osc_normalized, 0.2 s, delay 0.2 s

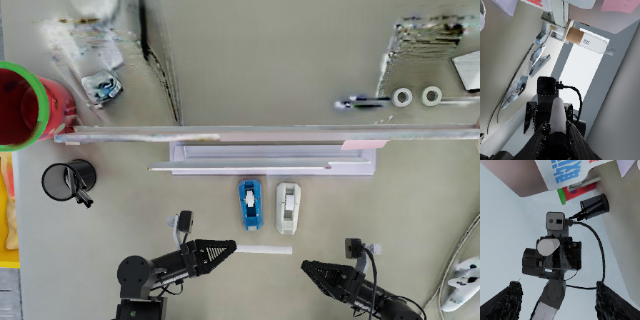R 268 -96 205, 45 89 -6, -33 10 -94, 52. L 312 63 212, 30 -94 -17, 36 -5 93, 13. Camera 563 6 946, -11 5 -99, -1 -100 -5

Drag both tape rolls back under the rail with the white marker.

[0.003, -0.001, -0.002, 0.003, -0.008, 0.003, -0.10, 0.000, 0.000, 0.000, 0.004, -0.005, 0.006, 1.00]
